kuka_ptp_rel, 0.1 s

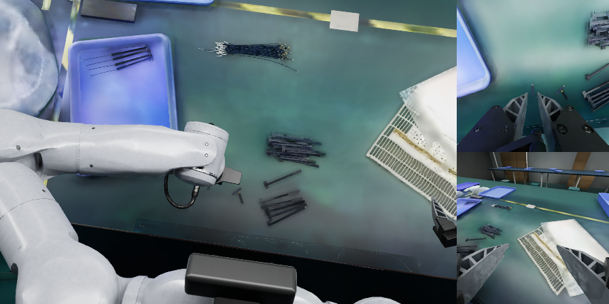R joints 6 51 -33 -120 51 5 33, 254 -402 184, 78 29 -55, 35 -94 1, 81. L joints 25 -46 9 -122 -146 14 77, 243 81 51, 0 0 -100, -12 -99 0, 17. Camera 91 16 1081, 21 3 -98, 13 -99 0

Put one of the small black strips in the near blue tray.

L: PTP_REL {A1 0.43, A2 -0.15, A3 0.55, A4 0.46, A5 0.93, A6 -0.16, A7 -0.77}
L: GRIP(15.8)
